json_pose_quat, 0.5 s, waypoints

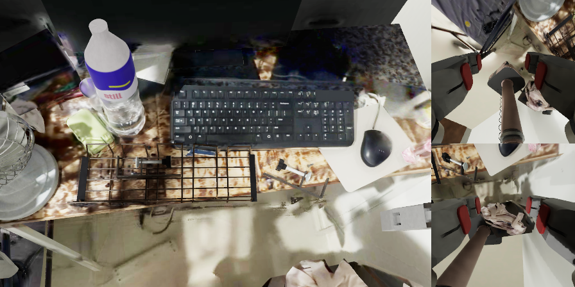R 418 -321 157, 14 0 -99, -11 -99 -2, 106. L 342 432 192, 0 2 -100, 69 -72 -1, 106. Camera 304 110 795, 41 -9 -91, -8 -99 7
{"right": {"position": [0.418, -0.321, 0.157], "rotation": [0.005, -0.996, 0.056, -0.071], "gripper": 0.106}, "left": {"position": [0.342, 0.432, 0.192], "rotation": [0.010, -0.928, -0.372, -0.004], "gripper": 0.106}}

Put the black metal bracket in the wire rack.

{"right": {"position": [0.542, -0.169, 0.100], "rotation": [-0.023, -0.926, 0.226, -0.301]}, "left": {"rotation": [0.010, -0.928, -0.373, -0.003]}}
